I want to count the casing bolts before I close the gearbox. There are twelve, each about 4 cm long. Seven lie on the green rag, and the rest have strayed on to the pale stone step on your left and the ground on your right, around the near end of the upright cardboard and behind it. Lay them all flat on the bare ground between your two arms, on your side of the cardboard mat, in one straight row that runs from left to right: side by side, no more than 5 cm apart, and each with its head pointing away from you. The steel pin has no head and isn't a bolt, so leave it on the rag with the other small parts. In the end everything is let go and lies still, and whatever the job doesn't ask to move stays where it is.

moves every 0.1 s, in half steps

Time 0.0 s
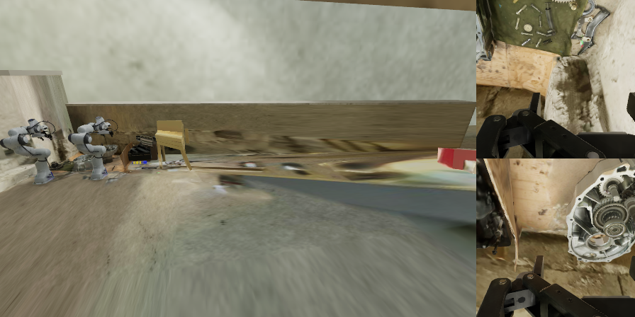C521 R058706980491586550402500482088e071666828 L000707945491587549402500481088e000666800

L504512509498504502460
L511522517493506503460
L521546533488514506460
L530566550484520509460
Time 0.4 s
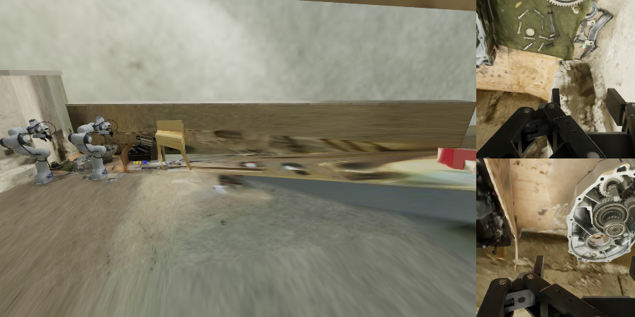C521 R058706980491586550402500482088e071666828 L000711947492588546401500484048e000664802

L542594569477530513468
L549616581470536516475
L552630588467542517492
L550638589465544519500
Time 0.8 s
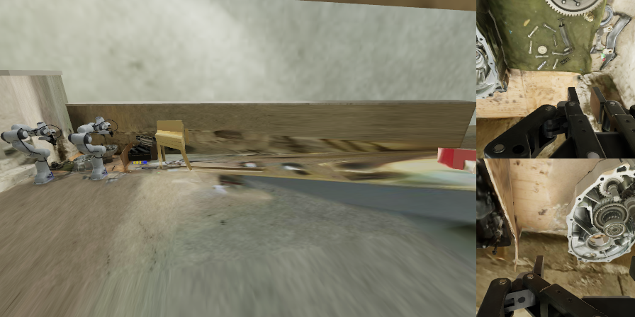C521 R058706980491586550402500482088e071666828 L000727956495593536400494500019e000652816

L548640589465548517500
L546636586466548515500
L544636586468550513500
L545638584469552511500
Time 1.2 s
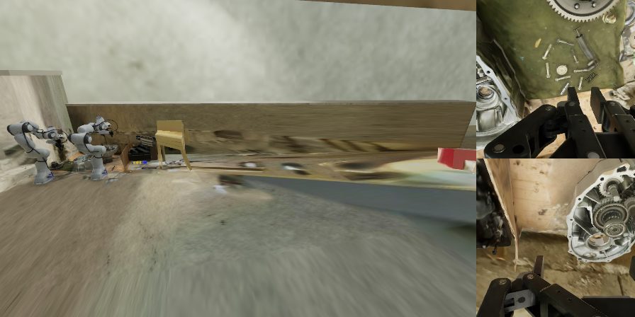C521 R058706980491586550402500482088e071666828 L000749966497598521403491524019e000641843

L543642581472554508500
L542644579472554506500
L536638570475548501500
L533628563478544497500
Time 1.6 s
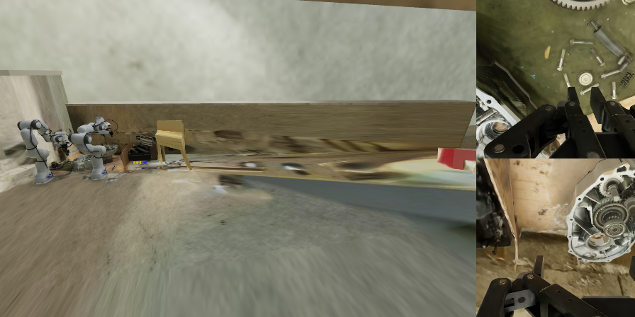C521 R058706980491586550402500482088e071666828 L000771975497600508413494549019e000639872

L523610552482536496500
L517592543486530497500
L509568531493522496500
L505550522495514495500
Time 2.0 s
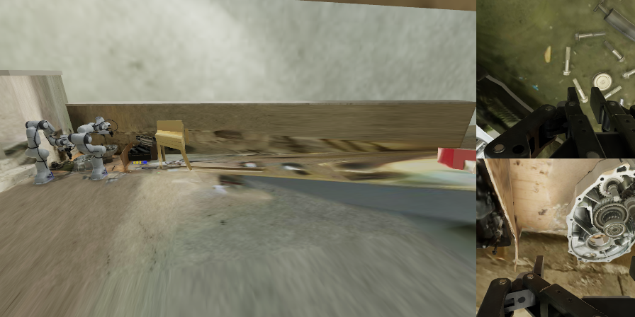C521 R058706980491586550402500482088e071666828 L000786979498600500420499560019e000643890

L503530513499510496500
L502516509501506496500
L502504509503504497500
L505498507
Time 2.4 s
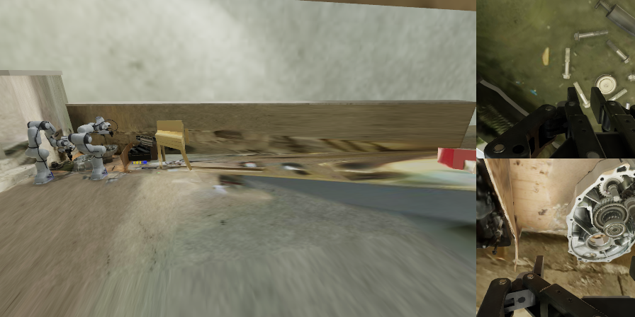C521 R058706980491586550402500482088e071666828 L000790980498600499421499562019e000645894

L505496507
L505496505
L503496505
L503496505
L503496505
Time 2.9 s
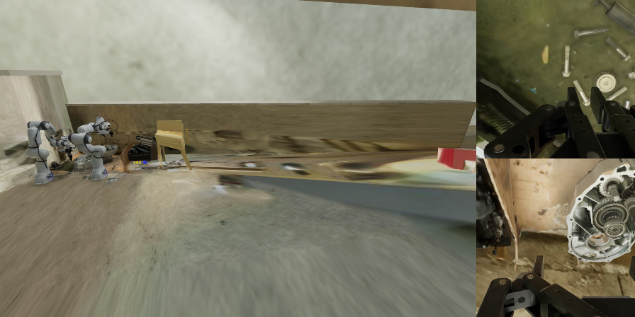C521 R058706980491586550402500482088e071666828 L000789980499600500422500563019e000645894

L502496502
L502496502
hold
hold
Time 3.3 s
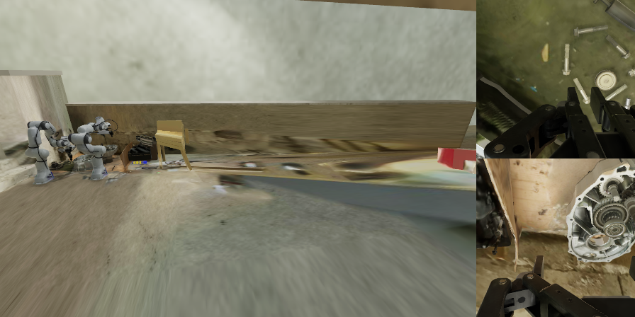C521 R058706980491586550402500482088e071666828 L000789980500600500422500563019e000645894

hold
hold
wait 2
L496512483
L491524469
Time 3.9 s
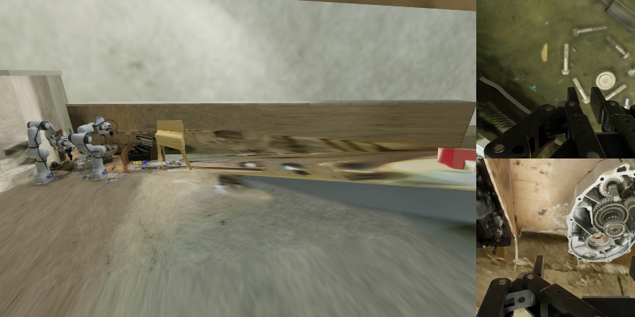C521 R058706980491586550402500482088e071666828 L000789980500600500422500563019e000645894

L486536454
L483544447
L487536456
L492534470
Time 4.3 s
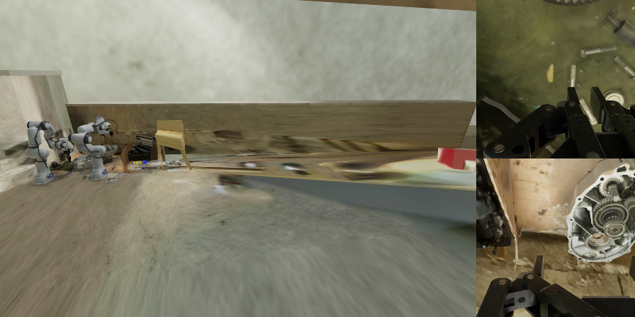C521 R058706980491586550402500482088e071666828 L000794974500600500422500563019e000645894

L497534485
L500534492
L501536496
L501532496
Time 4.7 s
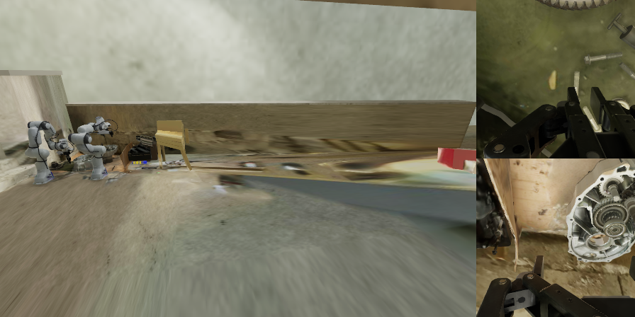C521 R058706980491586550402500482088e071666828 L000797973500600500422500563019e000646896

L501528496
L498522498
L498518498
L498514498
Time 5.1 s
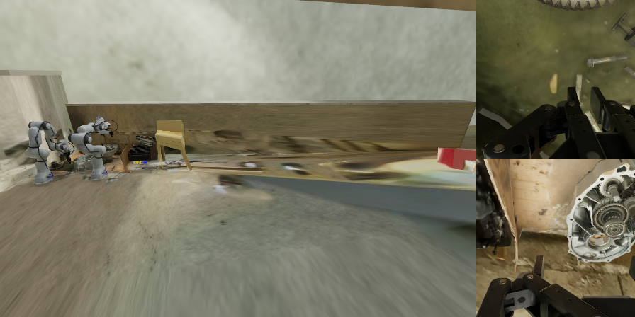C521 R058706980491586550402500482088e071666828 L000799973500600500422500563019e000647898

L498514500
L500514500
L500514500
L500516498
L498516498
L498516500
L498516500
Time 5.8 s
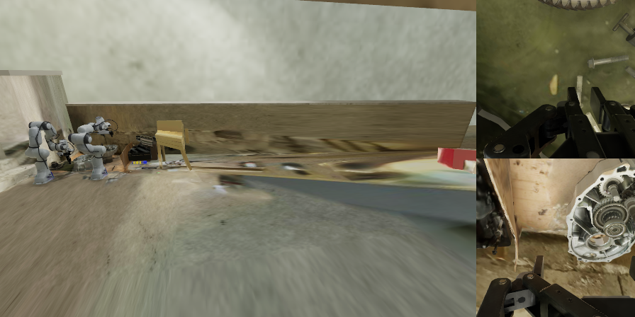C521 R058706980491586550402500482088e071666828 L000800973500600500422500563019e000647898

L498516500
L500518500
L500518500
L500518500
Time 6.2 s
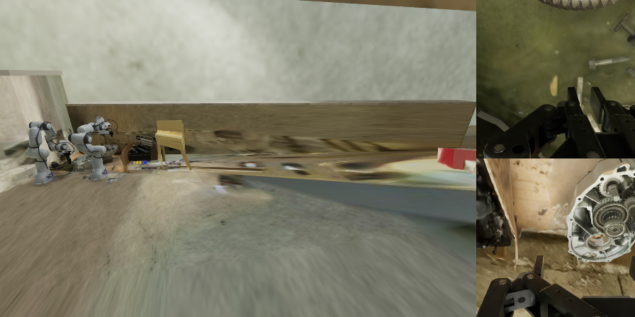C521 R058706980491586550402500482088e071666828 L000801973500600500422500563019e000648899

L498518500
L498516500
L498516500
L500516500
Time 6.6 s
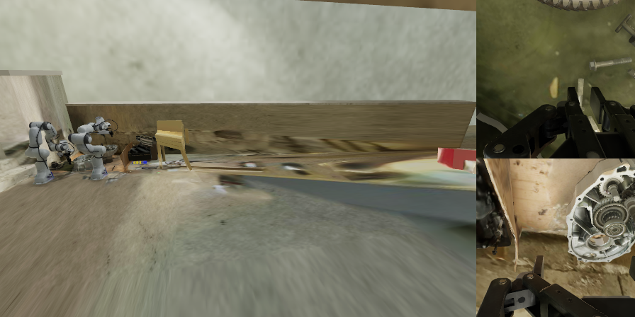C521 R058706980491586550402500482088e071666828 L000802973500600500422500563019e000648900

L500516500
L500518502
L500516502
L498514502
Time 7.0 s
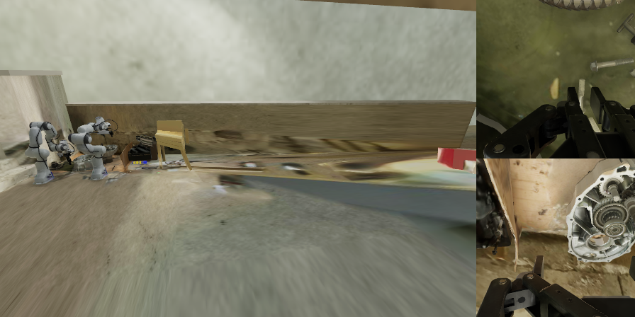C521 R058706980491586550402500482088e071666828 L000802973500600500422500563019e000648900

L498512502
L500512502
L500512502
L500510502
L500510502
L500510502
L500510502
L500510502498500500492
L500512502498500500492
L500510502498502500493
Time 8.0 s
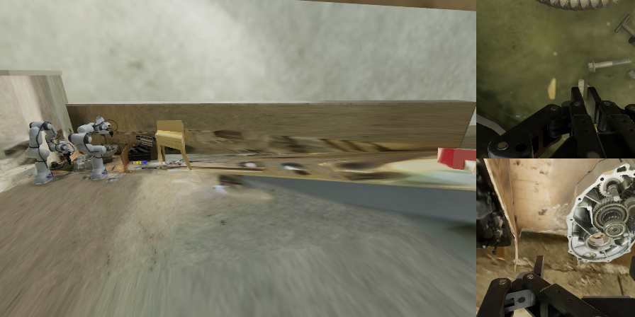C521 R058706980491586550402500482088e071666828 L000802973500600501422500563011e000648901

L502512498
L502512498
L502510498
L502510498
L502510498
L502510498
L502510498
L502512498
L502512498
L502512498
L502512498
L502512498
L502510498
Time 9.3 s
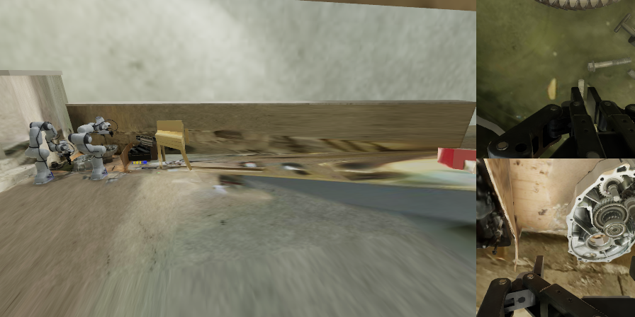C521 R058706980491586550402500482088e071666828 L000803973500600500423500563012e000649901

L502510498498500502488
L502510498498500502488
L503510497498500502489
L503508497498500502494
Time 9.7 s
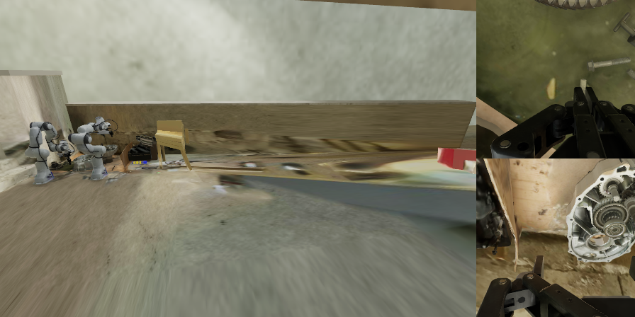C521 R058706980491586550402500482088e071666828 L000803974500600500423500563006e000648901

L503508497498500502494
L503508497498500502494
L503508497
L503508497
L503508497
L503508497
L503508497
L503508497
L503510497
L503510497
L500500500500500500494
hold
L500498500
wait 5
L500482500
L500468500
L504434501
L506402499500498500494
L531362497498490500494
L555334494498484502494
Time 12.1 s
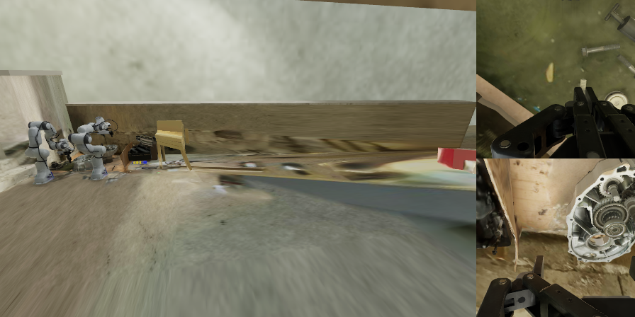C521 R058706980491586550402500482088e071666828 L000794976502600500422502562006e000646895

L589332489498478502494
L612342484500476502494
L632374478498476502494
L640404472498476502494
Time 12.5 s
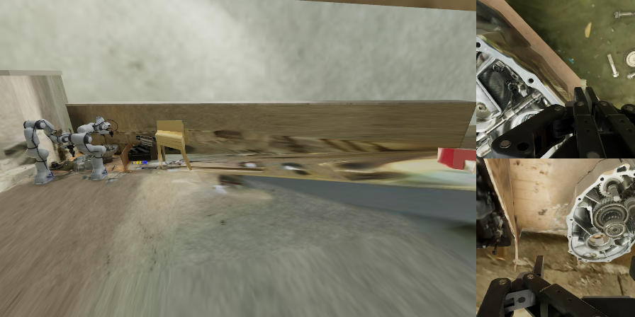C521 R058706980491586550402500482088e071666828 L000774976505600500416504554006e000641881

L646438469496476501494
L651460468496476499494
L654476463495474497494
L656484461495474497494
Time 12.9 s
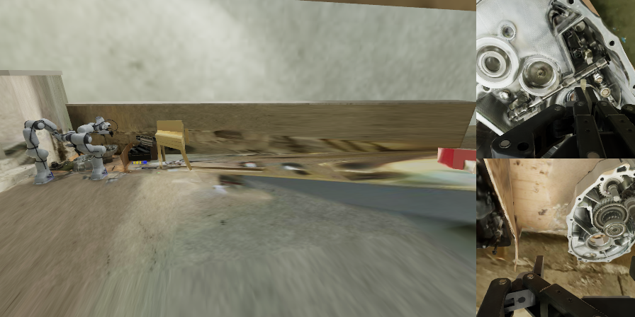C521 R058706980491586550402500482088e071666828 L000769973507600499411506546006e000640877

L655486457495474497494
L656488455495474497494
L655486451495472495494
L653482448495472495494
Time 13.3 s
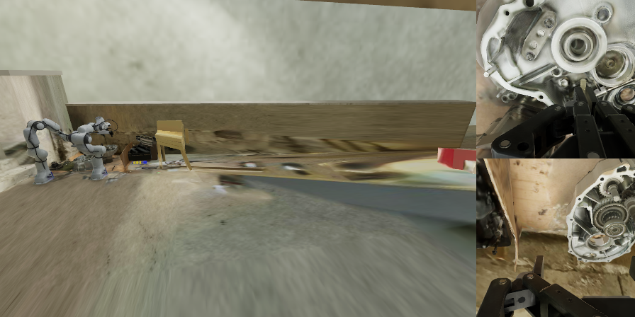C521 R058706980491586550402500482088e071666828 L000768965510599498407510536006e000640877

L650482442497472495494
L647484437497470495494
L641496427499468496494
L637508420499466494494
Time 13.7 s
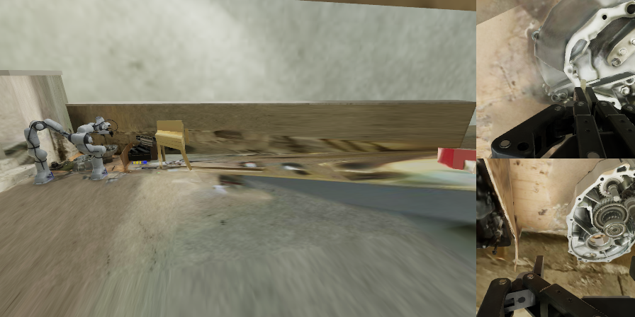C521 R058706980491586550402500482088e071666828 L000766954514599498404514525006e000641877

L621532408499466494494
L607552399497464495494
L578576388497464495494
L553594383498464498494
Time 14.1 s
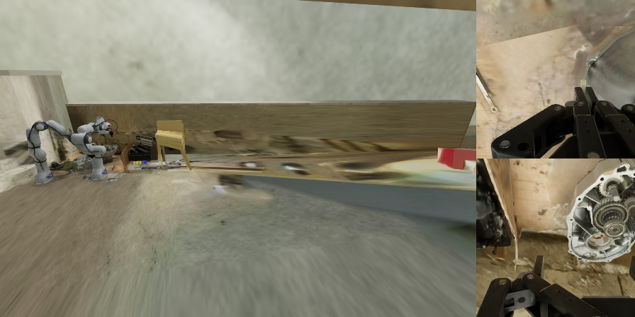C521 R058706980491586550402500482088e071666828 L015774939518598499402518509006e000643879

L527604379500466498494
L509608377502466500494
L501594379502470502494
L498578381502470502494
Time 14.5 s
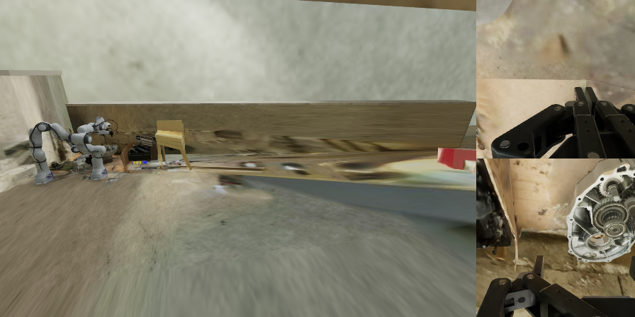C521 R058706980491586550402500482088e071666828 L019791920519598501402519493006e000646882

L499558397502476502494
L499546412502478500494
L496542444502484500494
L493544468504490501494
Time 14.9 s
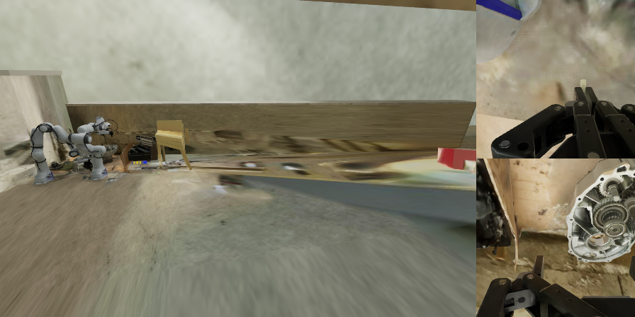C521 R058706980491586550402500482088e071666828 L020799906520598501403520484006e000648882

L490540490503494503494
L490536500503496503494
L491528502
L498518502
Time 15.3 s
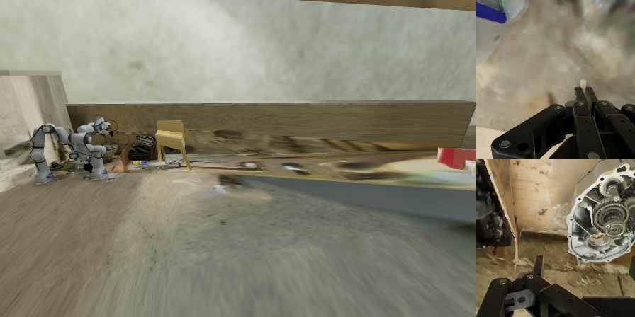C521 R058706980491586550402500482088e071666828 L019805905519598502403519483006e000651884

L500510502
L502504500
hold
hold
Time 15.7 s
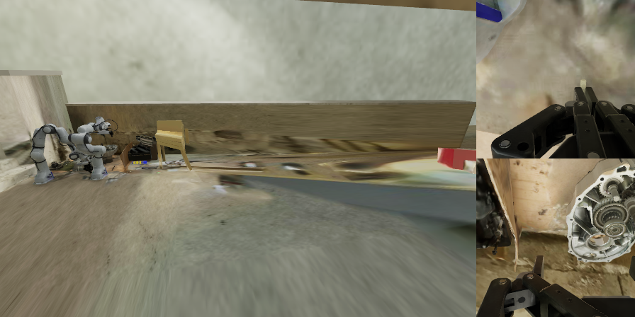C521 R058706980491586550402500482088e071666828 L019807905519598502403519483006e000652885

L500496500
L500496500
L498494500
L498494498
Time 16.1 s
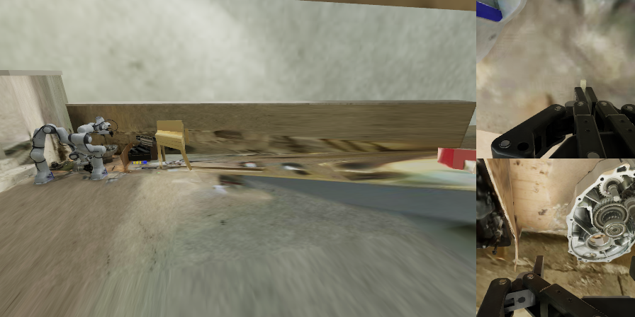C521 R058706980491586550402500482088e071666828 L019807905518598503403519483006e000652884

L498494498
L498494500
L498494502
L498494502
